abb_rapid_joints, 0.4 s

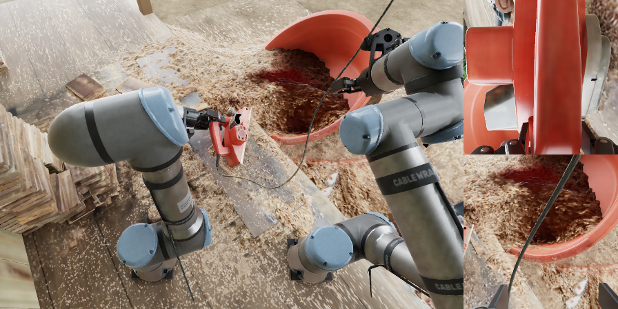R joints -71 -53 -111 -76 81 16, 375 -328 417, 52 0 -86, 0 -100 0, 88. L joints -71 -104 -127 -56 27 212, 506 55 111, 17 -88 -44, 15 47 -87, 52. Camera -150 14 926, 52 -1 -85, 1 -100 1
T_ROB_R: MoveAbsJ [-71.2,-52.5,-111.4,-76.5,80.6,16.2], vmax, fine, tool0;
T_ROB_R: g_MoveTo 87.6;
T_ROB_L: MoveAbsJ [-70.7,-103.7,-127.4,-55.6,27.5,212.1], vmax, fine, tool0;
T_ROB_L: g_MoveTo 52.1;

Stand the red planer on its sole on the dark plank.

T_ROB_L: MoveAbsJ [-74.9,-102.0,-127.8,-49.1,29.3,206.8], vmax, fine, tool0;
T_ROB_L: g_MoveTo 50.8;
